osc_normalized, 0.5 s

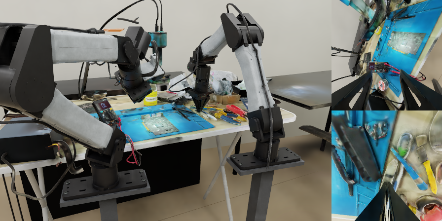R 411 -187 24, 8 3 -100, 37 -93 0, 5. L 229 117 175, 76 -16 -63, -62 -45 -64, 59. Camera -534 215 390, 91 -24 -34, -26 -97 0

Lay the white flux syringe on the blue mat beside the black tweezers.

[-0.315, -0.018, 0.007, 0.006, -0.010, -0.223, 0.91, 0.000, 0.000, 0.000, 0.000, 0.000, 0.000, -0.23]
